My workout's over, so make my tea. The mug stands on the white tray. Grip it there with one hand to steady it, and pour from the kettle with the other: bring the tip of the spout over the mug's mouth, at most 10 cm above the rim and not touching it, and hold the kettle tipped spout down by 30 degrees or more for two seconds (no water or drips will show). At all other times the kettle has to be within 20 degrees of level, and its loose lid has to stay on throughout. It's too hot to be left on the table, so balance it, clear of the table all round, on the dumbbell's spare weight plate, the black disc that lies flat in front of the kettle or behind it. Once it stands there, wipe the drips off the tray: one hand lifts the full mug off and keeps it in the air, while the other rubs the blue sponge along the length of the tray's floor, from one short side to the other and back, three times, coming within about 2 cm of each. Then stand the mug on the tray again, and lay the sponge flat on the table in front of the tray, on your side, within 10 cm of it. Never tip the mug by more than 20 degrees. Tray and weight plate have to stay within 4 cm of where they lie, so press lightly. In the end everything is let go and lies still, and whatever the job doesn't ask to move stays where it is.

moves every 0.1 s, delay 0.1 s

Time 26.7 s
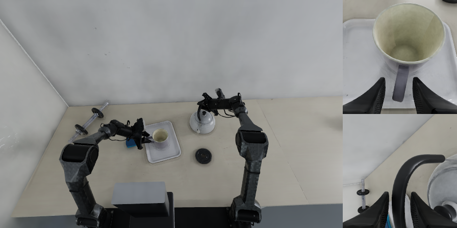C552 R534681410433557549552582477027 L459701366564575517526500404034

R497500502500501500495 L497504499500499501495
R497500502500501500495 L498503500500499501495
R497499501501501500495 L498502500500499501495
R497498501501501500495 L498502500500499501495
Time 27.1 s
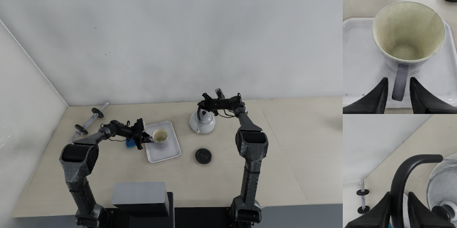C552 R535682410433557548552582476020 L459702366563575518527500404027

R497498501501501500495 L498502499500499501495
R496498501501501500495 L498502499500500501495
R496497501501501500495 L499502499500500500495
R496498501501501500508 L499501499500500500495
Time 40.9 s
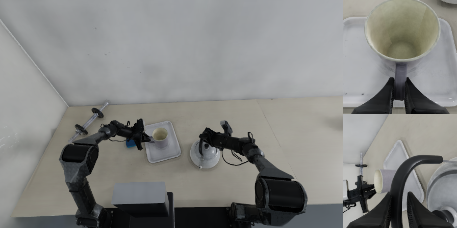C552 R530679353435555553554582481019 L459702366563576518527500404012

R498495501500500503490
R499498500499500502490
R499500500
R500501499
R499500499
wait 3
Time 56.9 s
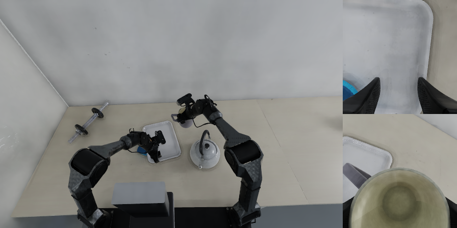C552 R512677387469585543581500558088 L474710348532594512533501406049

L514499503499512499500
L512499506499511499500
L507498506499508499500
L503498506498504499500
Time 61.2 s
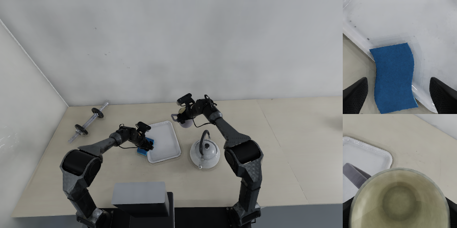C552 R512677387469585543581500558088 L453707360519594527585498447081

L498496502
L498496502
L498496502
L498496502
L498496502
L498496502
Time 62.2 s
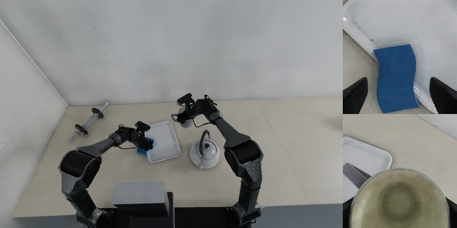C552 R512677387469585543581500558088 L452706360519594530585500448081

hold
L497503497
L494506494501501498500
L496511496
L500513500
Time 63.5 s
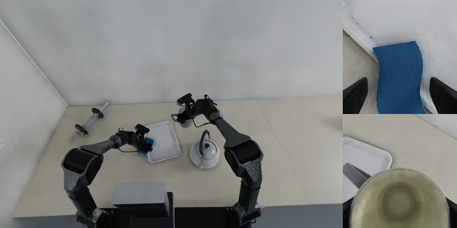C552 R512677387469585543581500558088 L451712361520593532585499448081

L503507500
L503505499
L503505500
L503505500
L503505499
L503504499
L503504499
L503504499
L503504499
L502504500
L502504500
L503504499
L504506499
L505508499
L505508499499500499495
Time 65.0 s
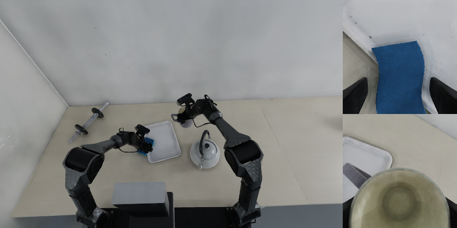C552 R512677387469585543581500558088 L451713361520593532585500448081

L504507499499500500495
L503506498499500500495
L503506497498501500495
L503506497498501500495
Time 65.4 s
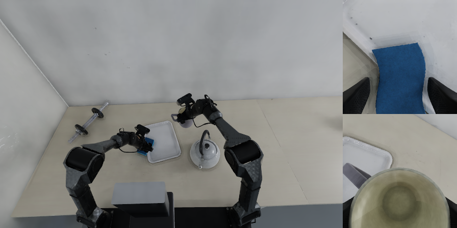C552 R512677387469585543581500558088 L451714362520592533586499448073

L503507497498501500495
L503507497498501500495
L503506497498501500495
L503506497498501500495
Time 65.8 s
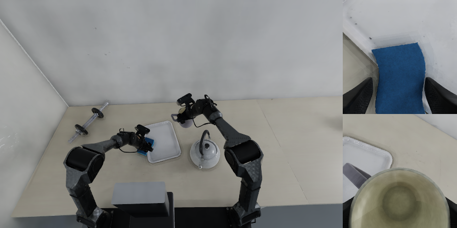C552 R512677387469585543581500558088 L451714362520592532585499448065

L502506497498500500495
L502506497498500500495
L502506497498500500495
L502506497499501500495
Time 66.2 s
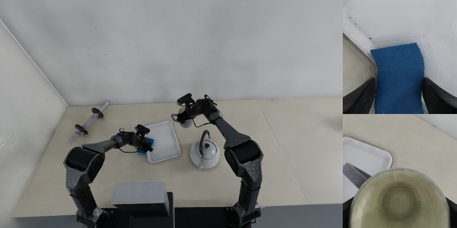C552 R512677387469585543581500558088 L451714362520592532585499448059

L503506497499501500495
L502505498499501500495
L502504498498501500495
L502504497498501500495
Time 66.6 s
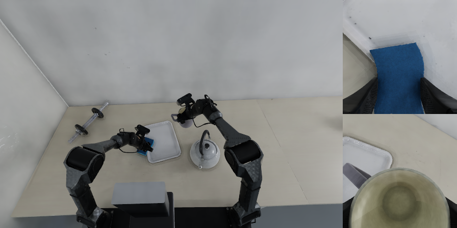C552 R512677387469585543581500558088 L452714361521592532585499448052

L502504498498500500495
L502504498498500500495
L502504498498500500495
L502504498499501501495
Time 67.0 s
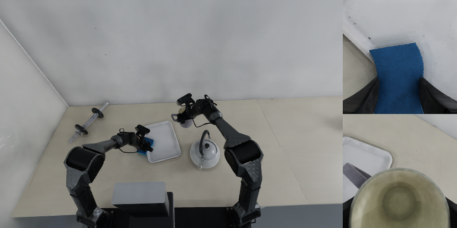C552 R512677387469585543581500558088 L452714361521592532585499448050

L501497498499501501508
L501491498
L507483494498506500500
L513475491499511500500
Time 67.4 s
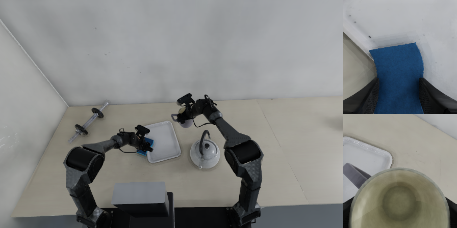C552 R512677387469585543581500558088 L451713360520593531585499448050

L521480488500518500500
L527488485500522500500
L529495483500524500500
L530497482500524500500
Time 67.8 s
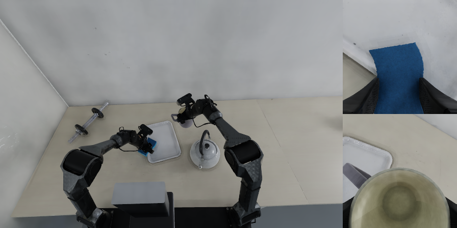C552 R512677387469585543581500558088 L459709356526593525570499429050

L530498482500524500500
L531499482500524501500
L530500482499524501500
L530502482499524501500
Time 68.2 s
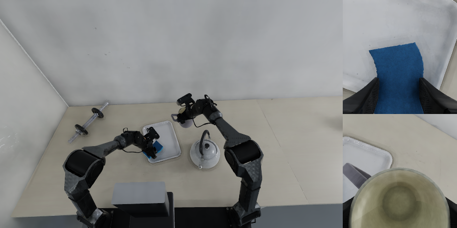C552 R512677387469585543581500558088 L467709352531593520552501415050

L529503481499523501500
L527503482498522500500
L521502486498516500500
L514502496498513500500
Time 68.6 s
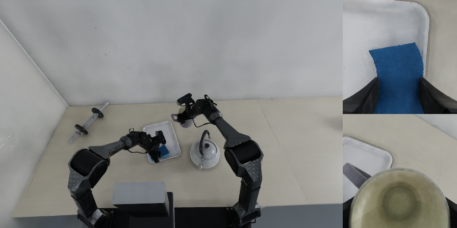C552 R512677387469585543581500558088 L475709347534593511530501405050

L510501505499510500500
L508501508499508500500
L506501506498506500500
L503501505498504500500
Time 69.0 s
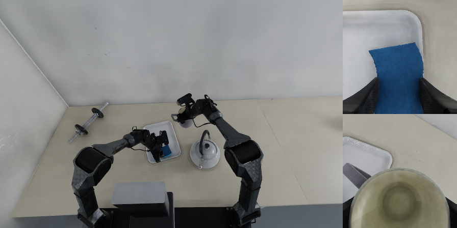C552 R512677387469585543581500558088 L478709350534593510522502403050

L500501506498502500500
L499501507
L499501507
L500501505
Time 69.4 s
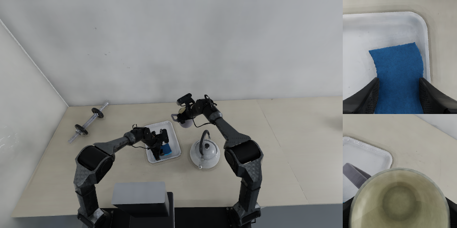C552 R512677387469585543581500558088 L477710352534593509521502402050

L501501502
hold
hold
hold
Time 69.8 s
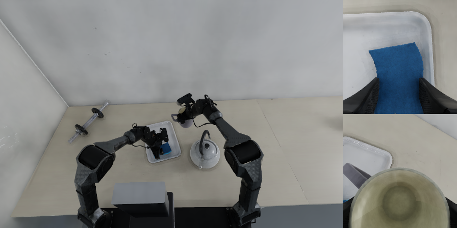C552 R512677387469585543581500558088 L477710353534594509521501402050

hold
hold
hold
hold
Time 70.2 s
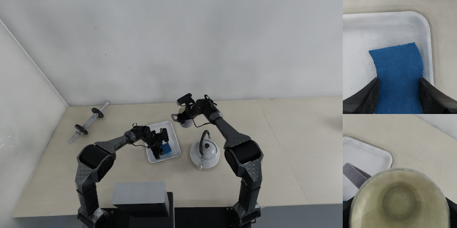C552 R512677387469585543581500558088 L477710353535594508521500402050

hold
L500509501501501501500
L501518501501502503500
L501520501501502502500
L501518501
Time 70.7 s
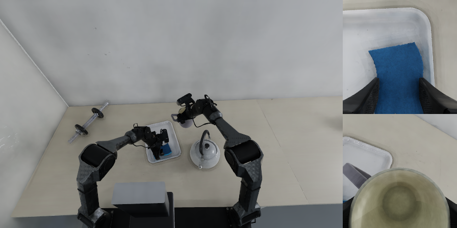C552 R512677387469585543581500558088 L477714353533594506520500402050

L500509506
L498504509
L495501521
L492500533
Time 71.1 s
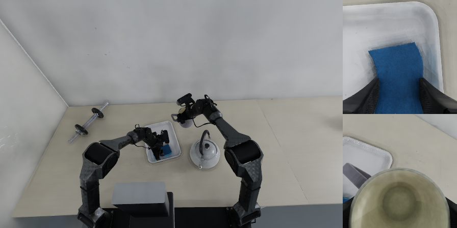C552 R512677387469585543581500558088 L477716356533594508519501402050

L491501531
L489502532
L489501534
L489501532
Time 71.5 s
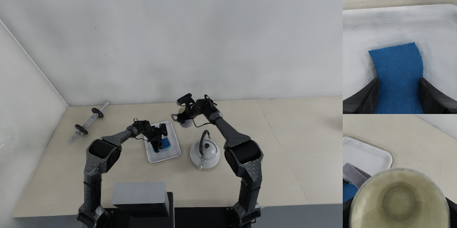C552 R512677387469585543581500558088 L475716368534594508520501402050

L488501534
L488501535
L490501528
L489501530
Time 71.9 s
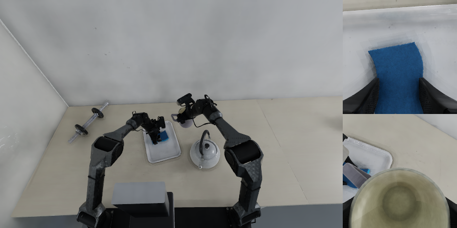C552 R512677387469585543581500558088 L471716380534594508520501402050

L488501534500501502500
L490501525
L491501519
L492501516
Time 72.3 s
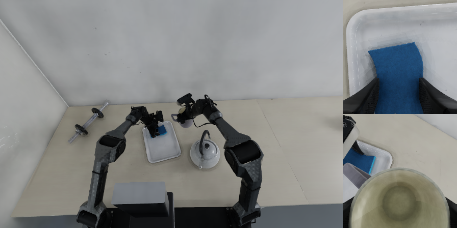C552 R512677387469585543581500558088 L469716390534594508519502402050

L496498504
L498496491
L503496474
L507497464
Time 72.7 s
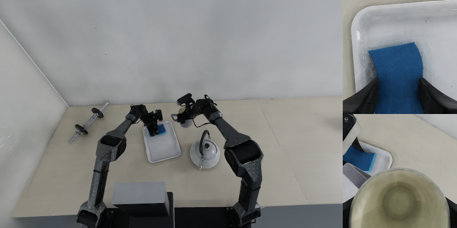C552 R512677387469585543581500558088 L467716388533594506519499402050

L509497473
L512497471
L513497466
L511497469
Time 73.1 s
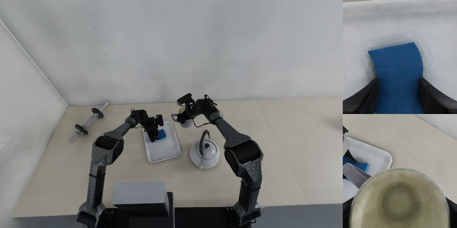C552 R512677387469585543581500558088 L469716377532595506519500402050

L512497467
L512497463
L512497466
L513498464
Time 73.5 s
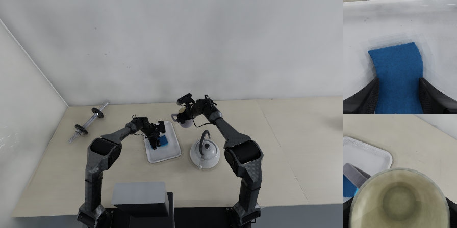C552 R512677387469585543581500558088 L473716366532595506518500402050

L513498462
L510497468
L509498473
L508498478
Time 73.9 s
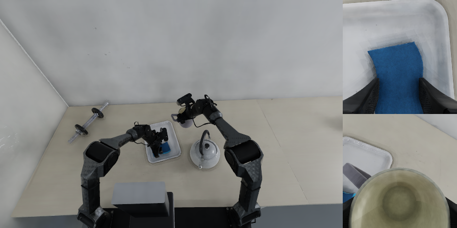C552 R512677387469585543581500558088 L476716355532595506518500402050

L504500493
L500502506
L496501523
L493501535
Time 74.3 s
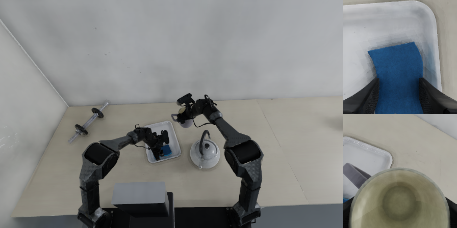C552 R512677387469585543581500558088 L477716356533594507518501402050

L491501532
L490501533
L489501535
L490501532
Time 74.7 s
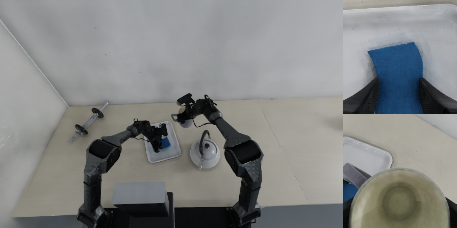C552 R512677387469585543581500558088 L475715368534594508520501402050

L488502534
L488502536
L489502529
L488501530
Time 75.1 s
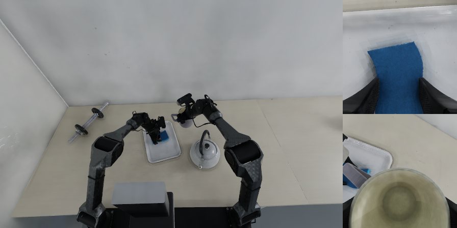C552 R512677387469585543581500558088 L471715380534594508520501402050

L488502533
L490501525
L490502519
L492502516
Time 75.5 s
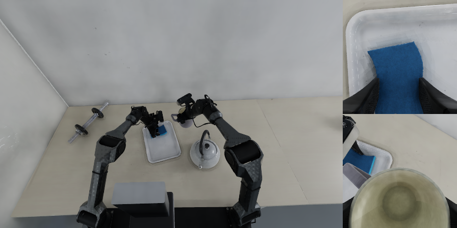C552 R512677387469585543581500558088 L469716390534594508519502402050

L496499504
L499496491
L503497475
L507496464
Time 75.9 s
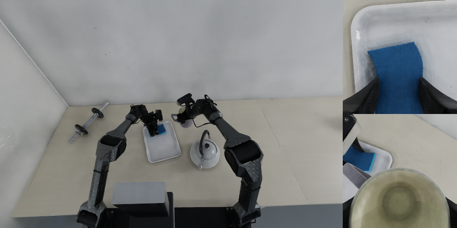C552 R512677387469585543581500558088 L467716386533594506519499402050

L508497472
L512497470
L513497466
L511497470
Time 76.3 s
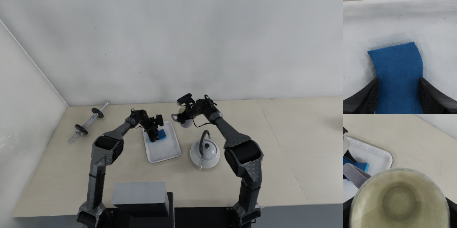C552 R512677387469585543581500558088 L469716377532595506519500402050

L512497468
L512497464
L512497466
L513497464
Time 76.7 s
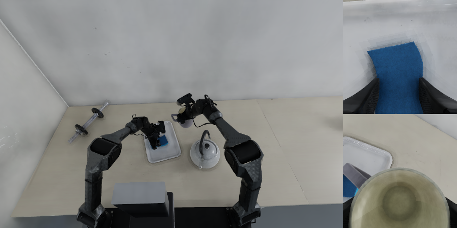C552 R512677387469585543581500558088 L472716366532595506518500402050

L513497462
L511497468
L509498474
L508498478
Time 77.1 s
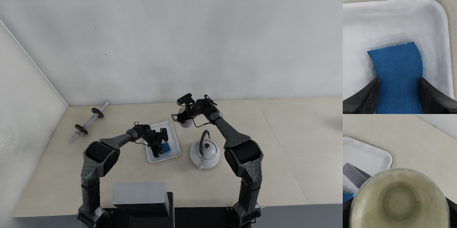C552 R512677387469585543581500558088 L476716355532595506518500402050

L504500493
L501502506
L496501523
L493501535
